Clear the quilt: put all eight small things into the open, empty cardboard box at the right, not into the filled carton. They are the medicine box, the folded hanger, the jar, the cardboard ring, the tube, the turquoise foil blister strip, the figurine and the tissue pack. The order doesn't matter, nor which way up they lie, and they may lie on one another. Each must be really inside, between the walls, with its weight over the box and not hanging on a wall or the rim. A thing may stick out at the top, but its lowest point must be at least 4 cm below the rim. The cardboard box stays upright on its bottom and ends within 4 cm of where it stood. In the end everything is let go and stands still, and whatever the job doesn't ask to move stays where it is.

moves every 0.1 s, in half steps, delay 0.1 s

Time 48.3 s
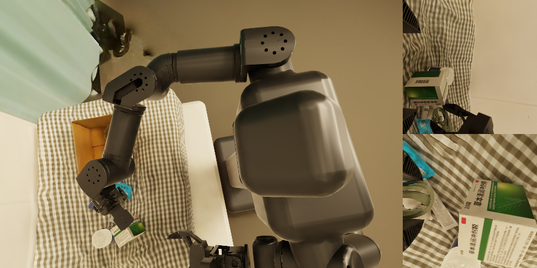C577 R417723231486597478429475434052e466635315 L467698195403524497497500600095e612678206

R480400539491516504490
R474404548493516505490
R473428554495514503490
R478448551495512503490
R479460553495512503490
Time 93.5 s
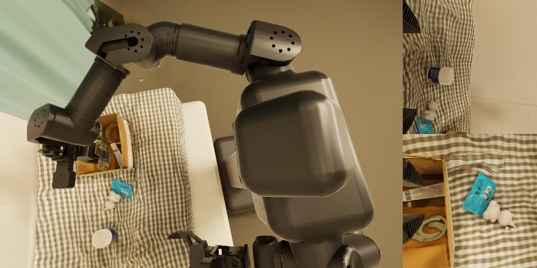C577 R409703268512598485401512495037e464620327 L467698195403524497497500600095e612678206

R508492430491524506500e498522477
R514498433491520504500e499526475
R514510433489522504500
R510516431491526506500
R513516437491520502500
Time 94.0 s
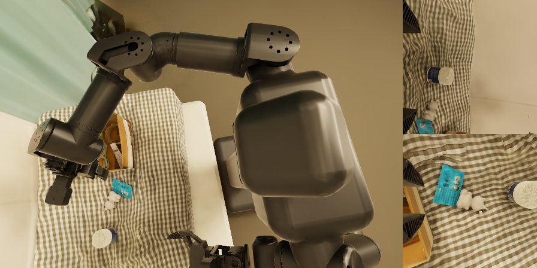C577 R410703254502597477401505514037e464624323 L467698195403524497497500600095e612678206

R509528445491520502500
R502544449491526506500
R511546453489522502500
R511550467489520502500
R502552478491522504500
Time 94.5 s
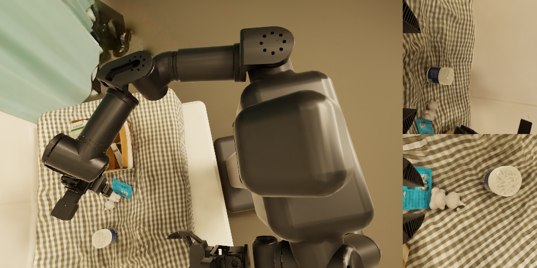C577 R410711241490595470405500532037e465635316 L467698195403524497497500600095e612678206

R510552482492518500500
R510538482494512499500
R504532489496508499500
R504528491
R503526496498504500500
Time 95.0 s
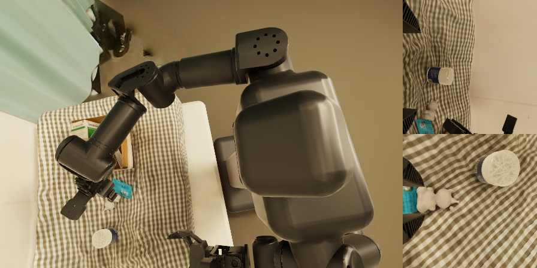C577 R410721238484593467410500544037e468644315 L467698195403524497497500600095e612678206

R503522496
R505518497e498496498
R503516496e498492498
R495514505502502500500
R498516502
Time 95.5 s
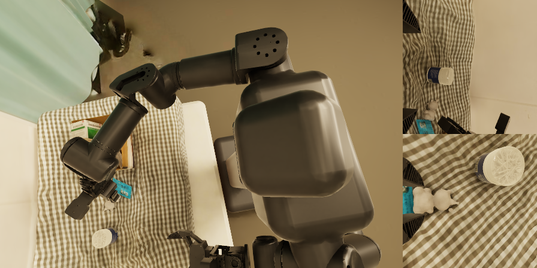C577 R410725237483593467411499545037e468645314 L467698195403524497497500600095e612678206

R503512496498502500500
R504510499
R504504499
R505502497
R504502499
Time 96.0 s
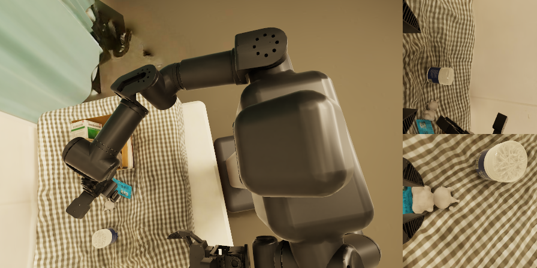C577 R410727237482593467411499546037e468646314 L467698195403524497497500600095e612678206

R504502499
hold
hold
R501520496500494498527
R497538493500486498527
R496530499502490500520
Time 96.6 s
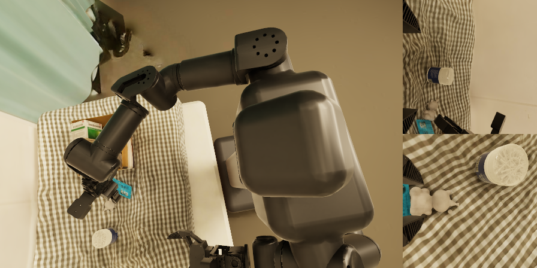C577 R410729236485592465410501543049e469647313 L467698195403524497497500600095e612678206

R493524503504498501508
R495524497
R496526497
R498524502
R498514500
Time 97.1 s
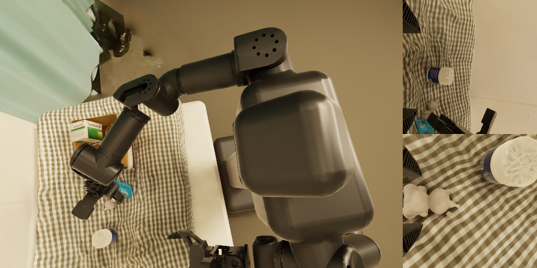C577 R409736235486593466409501540063e470648309 L467698195403524497497500600095e612678206

R500512500
R498512498
R500516500
R500516500
R498516500
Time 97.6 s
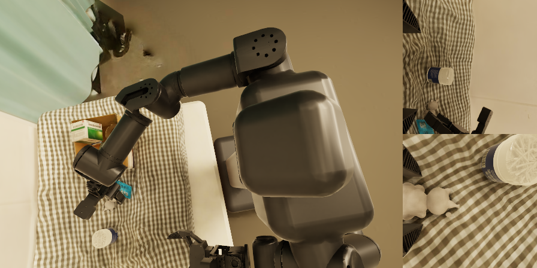C577 R409739235486593466409501540063e471649307 L467698195403524497497500600095e612678206

R498510500
hold
hold
hold
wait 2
R500500500500500500472
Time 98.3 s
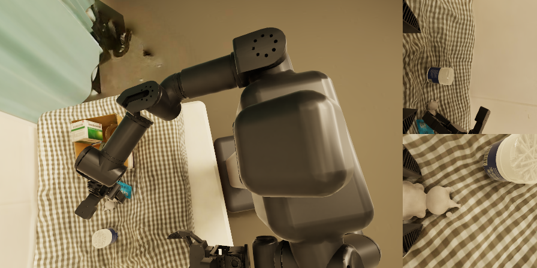C577 R409741235486593466409500540063e471650306 L467698195403524497497500600095e612678206

R500500500500500500472
R500500500500500500478
R500500500500500500484
R500500500500500500484
R500500500500500500484
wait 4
R503470505
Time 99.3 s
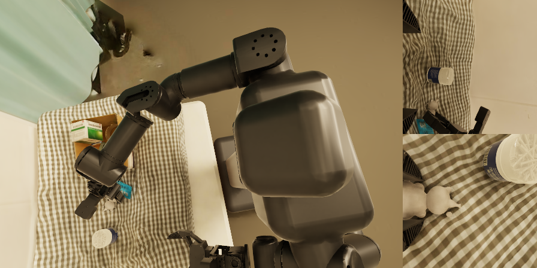C577 R409741235486593466409500540053e471648307 L467698195403524497497500600095e612678206

R504440509
R501422506502484500490
R502422502505468497490
R500426510509464498490
R495426515511466498490
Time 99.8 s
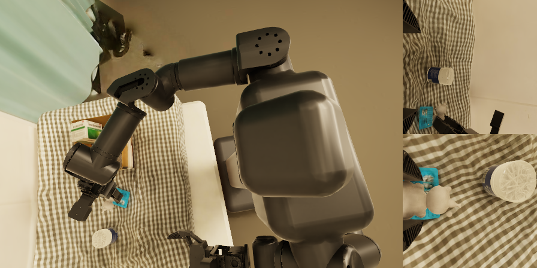C577 R411727237494594467404503527053e467641311 L467698195403524497497500600095e612678206

R497428516511464498490
R495428515511464498490
R496432522511464498490
R494432527511466498490
R494436538511466496490
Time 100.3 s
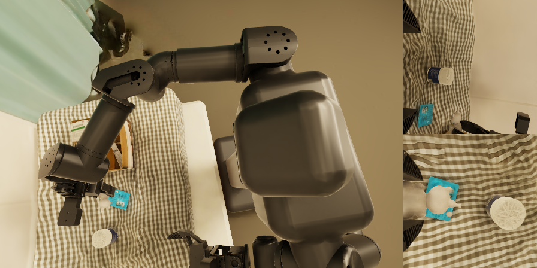C577 R412710241508597476400506494053e465628311 L467698195403524497497500600095e612678206

R492440541509466498490e496472518
R487452553509466498490e497482524
R493458554507466495490
R489472563509466496490
R484482570511466496490
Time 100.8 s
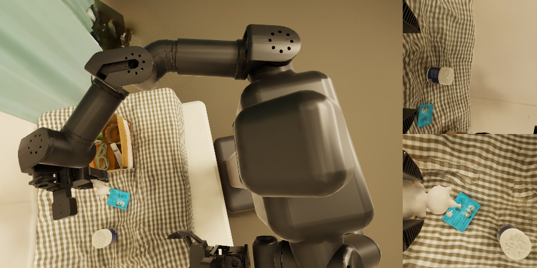C577 R412698253518598488408513463053e464621315 L467698195403524497497500600095e612678206

R485496573511468496490
R486504571509468496490
R490518567509466496490
R496532562509468496490
R502546551509468494490
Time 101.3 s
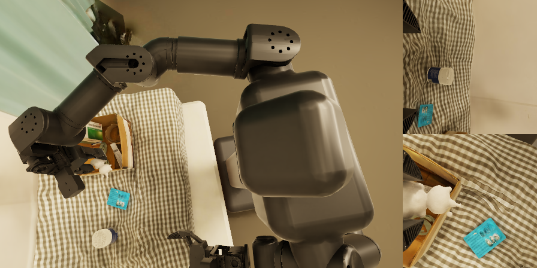C577 R410699270523597504425521437053e464623317 L467698195403524497497500600095e612678206

R506554540509466494490
R506536522505482497490
R505532513505488497490
R504536509505484497490
R509542508505484497490
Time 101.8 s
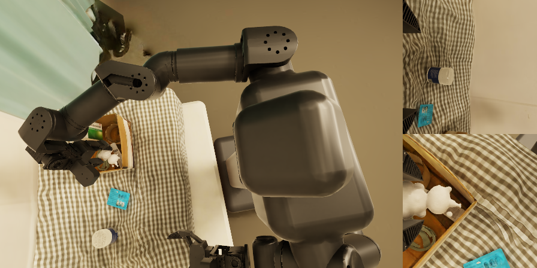C577 R411709277525596515442527423053e466632311 L467698195403524497497500600095e612678206

R504530509504490499490
R501522506
R502520498
R502518500
R502514498
